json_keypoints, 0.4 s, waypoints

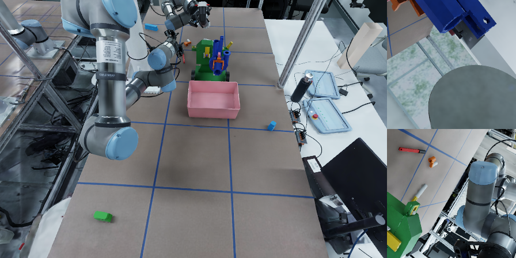R 287 -133 413, 21 95 -25, -48 32 82, 48. L 418 -49 461, 41 -91 -3, 73 31 61, 36. Camera 420 -1132 1012, -3 57 -82, 100 5 0
{"right": {"points": [262.5, -246.6, 442.7, 303.8, -143.7, 385.5, 270.9, -122.2, 440.8]}, "left": {"points": [369.3, 60.9, 465.4, 439.0, -39.9, 478.5, 397.6, -57.2, 444.2]}}

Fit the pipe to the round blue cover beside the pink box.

{"right": {"points": [291.7, -252.0, 461.4, 366.3, -152.2, 459.2, 329.2, -145.9, 514.9]}, "left": {"points": [368.9, 61.1, 466.2, 425.4, -45.3, 468.3, 410.5, -51.5, 455.9]}}
